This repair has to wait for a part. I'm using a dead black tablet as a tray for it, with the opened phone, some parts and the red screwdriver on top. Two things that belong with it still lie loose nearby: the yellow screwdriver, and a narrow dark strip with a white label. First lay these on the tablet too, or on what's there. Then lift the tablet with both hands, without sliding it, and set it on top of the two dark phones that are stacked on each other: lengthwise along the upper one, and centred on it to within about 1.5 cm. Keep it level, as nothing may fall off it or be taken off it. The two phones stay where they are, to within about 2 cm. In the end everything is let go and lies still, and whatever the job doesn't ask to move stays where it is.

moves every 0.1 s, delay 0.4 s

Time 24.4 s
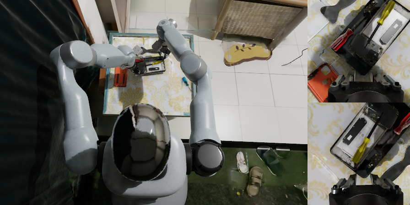C573 R520813425498600505426495567033e551701345 L477814394510599512575500433035e430670343

R482503492499498503506 L511495507502500497506
R487502494499499502500 L508496505502500498500
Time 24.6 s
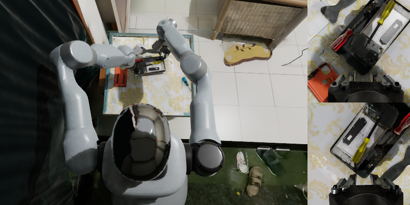C573 R520813425498600505426495567033e551701345 L477814394510599512574501433035e430670343

R491501496499499501514 L506498503501500499514
R496500498 L503499502
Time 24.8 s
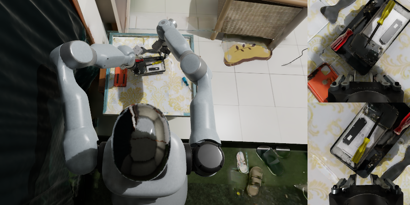C573 R520813425498600505426495567033e551701345 L477814394510599512574500433035e430670343

R497500498500499501517 L502498501500500500517
R501500500500500500509 L500499500500500501509
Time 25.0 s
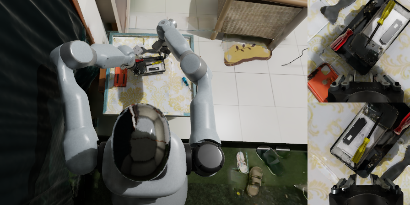C573 R520813425498600505426495567033e551701345 L477814394511599512575500433035e430670343

R501493500500500499508 L500493501500500500508
R500488501500500500505 L500488501
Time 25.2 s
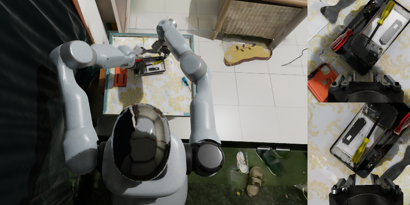C573 R519813425497600504426495567044e551701345 L478814395511599513574500433045e430670343

R501472503500499500513 L498473498500500500513
R505459507500500500511 L496461493500500500511
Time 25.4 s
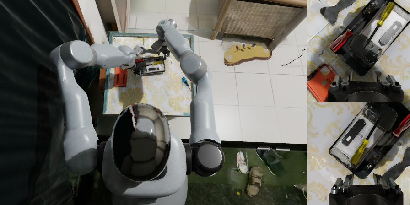C573 R519813424497600504426495567051e552701345 L478814395510599513575501433053e430670343

R505449512501500501508 L494453491500500500507
R507449512e512479501 L492453487
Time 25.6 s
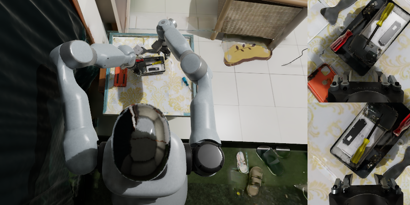C573 R519810424498600504426496567056e553698346 L477810395510599512575501433058e429667342

R504470507e507490500 L497473492
R497490503 L501493496e501491496
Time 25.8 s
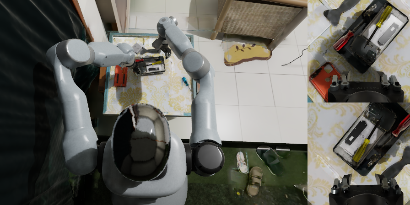C573 R521801426498600504426496567064e555693346 L476801394510599513575501433066e427660340

R497501498 L501502496e504498500
R498501499
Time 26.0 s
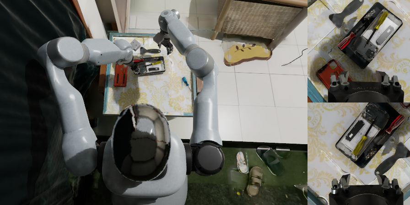C573 R523793427498600504426496567065e557690346 L474794392510599513575501434066e425655337

hold
hold
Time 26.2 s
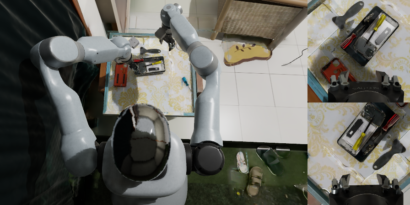C573 R523790428497600504426495567065e558689346 L475792391511599512575500433066e424652336

hold
hold
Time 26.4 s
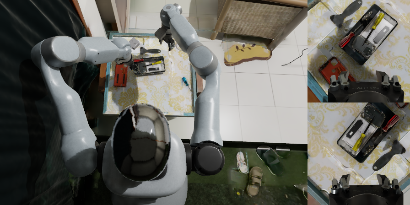C573 R523791428497600504426495567065e558689346 L475792391510599512575500433066e425652336

hold
hold
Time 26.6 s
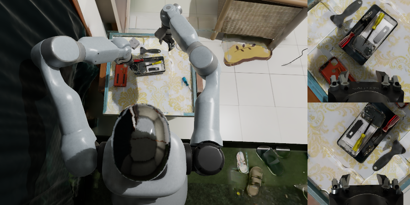C573 R523791428497600504426495567065e558689346 L475792391510599512575500433066e425652336

hold
hold
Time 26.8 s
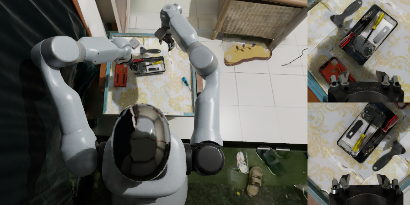C573 R523791428497600504426495567065e558689346 L475792391510599512575500433066e425652336

hold
hold
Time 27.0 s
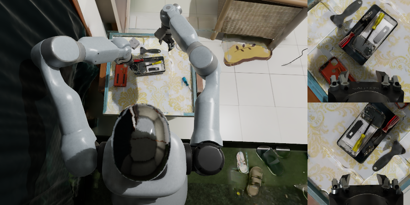C573 R523791428497600504426495567065e558689346 L475792391510599512575500433066e425652336

hold
hold
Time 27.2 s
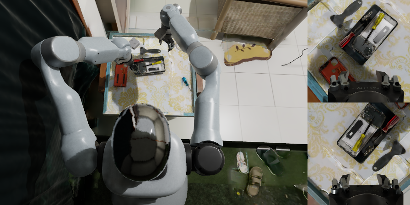C573 R523791428497600504426495567065e558689346 L475792391510599512575500433066e425652336

hold
hold
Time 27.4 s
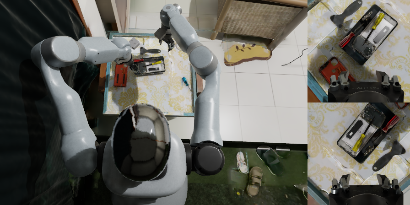C573 R523791428497600504426495567065e558689346 L475792391510599512575500433066e425652336

hold
hold
